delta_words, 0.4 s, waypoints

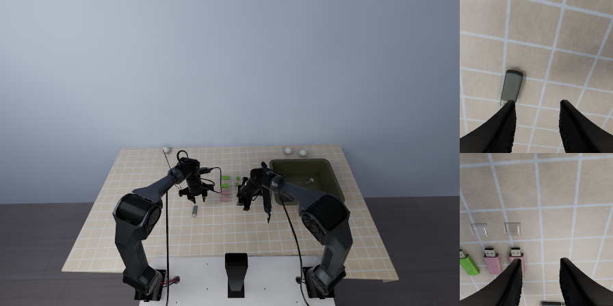R 38 795 365, -33 95 1, -2 1 -100, 33. L -145 798 369, 3 99 -15, 98 0 21, 33. Camera 866, -1 78 62, 100 1 0

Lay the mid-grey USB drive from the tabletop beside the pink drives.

R left 3 down 4 near 5 cw 1 tipleft 1 open 1 L left 20 down 5 near 11 tipnear 2 cw 13 tipright 1 open 1
